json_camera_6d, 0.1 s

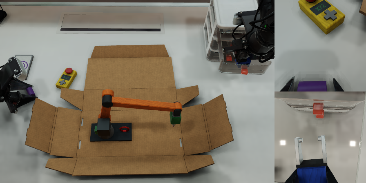R 295 -95 764, -3 26 97, 99 -9 5, 30. L -327 3 839, 64 5 76, 52 70 -49, 47. Camera 698, 0 -58 -82
{"right": {"position": [0.295, -0.095, 0.764], "rotation": [-0.103, -0.962, 0.251, 0.994, -0.092, 0.054], "gripper": 0.030}, "left": {"position": [-0.327, 0.003, 0.839], "rotation": [0.561, -0.711, -0.424, 0.521, 0.701, -0.487], "gripper": 0.047}}

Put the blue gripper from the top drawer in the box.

{"right": {"position": [0.296, -0.101, 0.757], "rotation": [-0.104, -0.962, 0.251, 0.994, -0.093, 0.054], "gripper": 0.018}, "left": {"position": [-0.331, -0.003, 0.825], "rotation": [0.556, -0.713, -0.427, 0.523, 0.700, -0.487], "gripper": 0.048}}
